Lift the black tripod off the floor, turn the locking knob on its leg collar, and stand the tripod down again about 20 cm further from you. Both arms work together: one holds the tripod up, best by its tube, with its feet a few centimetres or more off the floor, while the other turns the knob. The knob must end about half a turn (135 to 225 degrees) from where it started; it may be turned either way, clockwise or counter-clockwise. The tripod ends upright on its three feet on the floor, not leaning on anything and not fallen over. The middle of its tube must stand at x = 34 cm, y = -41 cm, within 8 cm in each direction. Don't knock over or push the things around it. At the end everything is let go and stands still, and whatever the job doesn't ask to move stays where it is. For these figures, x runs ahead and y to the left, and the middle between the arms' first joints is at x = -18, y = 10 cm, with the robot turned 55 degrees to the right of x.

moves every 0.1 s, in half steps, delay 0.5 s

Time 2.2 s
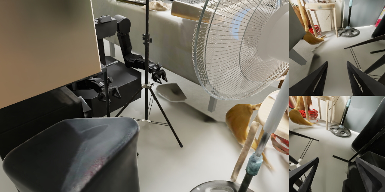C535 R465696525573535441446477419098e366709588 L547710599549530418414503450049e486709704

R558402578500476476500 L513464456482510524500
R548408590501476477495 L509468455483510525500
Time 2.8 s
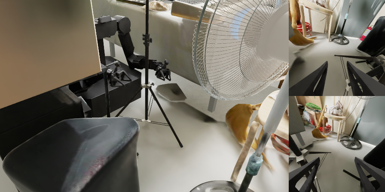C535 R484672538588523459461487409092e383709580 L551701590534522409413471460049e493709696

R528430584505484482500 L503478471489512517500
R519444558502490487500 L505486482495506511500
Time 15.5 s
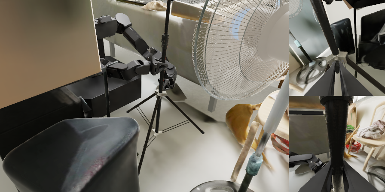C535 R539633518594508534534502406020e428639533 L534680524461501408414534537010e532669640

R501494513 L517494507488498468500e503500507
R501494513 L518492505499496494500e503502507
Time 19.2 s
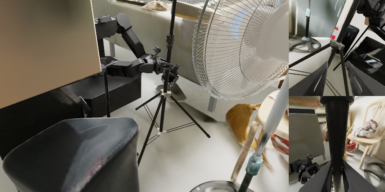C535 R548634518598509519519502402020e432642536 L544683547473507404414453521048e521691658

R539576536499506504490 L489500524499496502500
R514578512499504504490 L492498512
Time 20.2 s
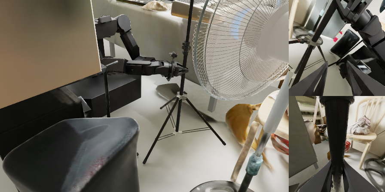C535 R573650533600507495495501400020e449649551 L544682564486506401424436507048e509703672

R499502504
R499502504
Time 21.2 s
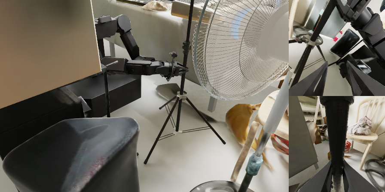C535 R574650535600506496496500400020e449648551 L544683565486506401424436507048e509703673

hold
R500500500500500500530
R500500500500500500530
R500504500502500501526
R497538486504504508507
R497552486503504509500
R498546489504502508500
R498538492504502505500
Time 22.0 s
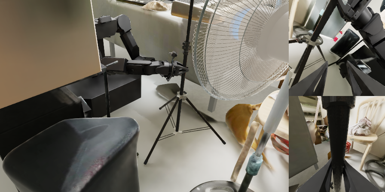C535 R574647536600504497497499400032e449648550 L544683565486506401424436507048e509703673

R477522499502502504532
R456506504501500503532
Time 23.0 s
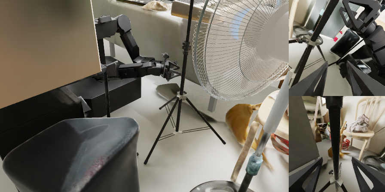C535 R560652534600508495495501400077e436660545 L544683565486506401424436507048e509703673

R495488497
R497488498
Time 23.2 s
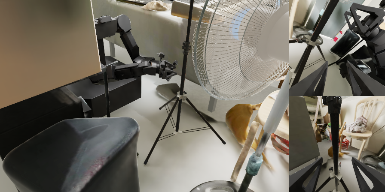C535 R555650535600507495495500400077e431664544 L544683565486506401424436507048e509703673

R495490497
R497494498
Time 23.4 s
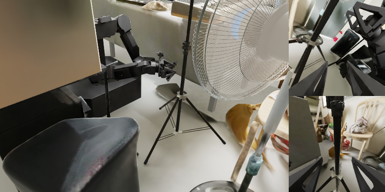C535 R554650536600507496496500400077e431664544 L544683565486506401424436507048e509703673

R498494499
hold
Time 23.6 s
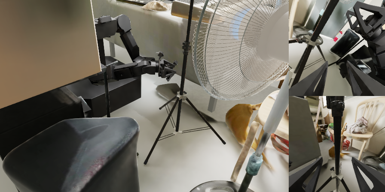C535 R554650536600506496496500400077e431664544 L544683565486506401424436507048e509703673

hold
hold
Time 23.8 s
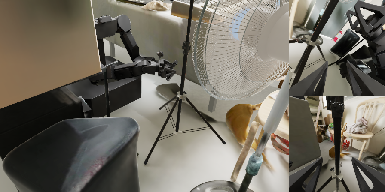C535 R554649536600506496496500400077e430664543 L544683565486506401424436507048e509703673

hold
hold
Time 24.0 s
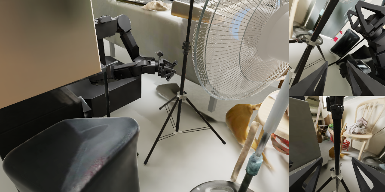C535 R554649536600506496496500400077e430664543 L544683565486506401424436507048e509703673

hold
hold
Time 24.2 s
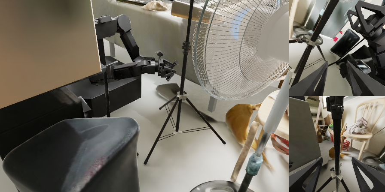C535 R554649536600506496496500400077e430664543 L544683565486506401424436507048e509703673

hold
hold
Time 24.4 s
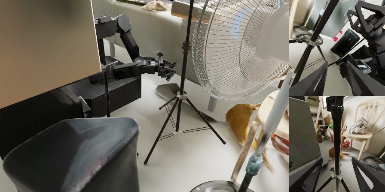C535 R554649536600506496496500400077e430664543 L544683565486506401424436507048e509703673

hold
hold
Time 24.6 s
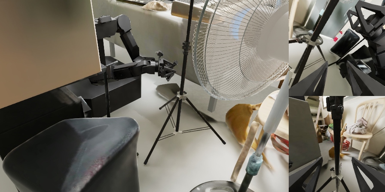C535 R554648536600506496496500400077e430664543 L544683565486506401424436507048e509703673

hold
hold
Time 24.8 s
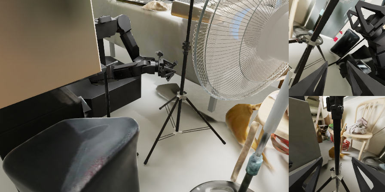C535 R554648536600506496496500400077e430664543 L544683565486506401424436507048e509703673

done
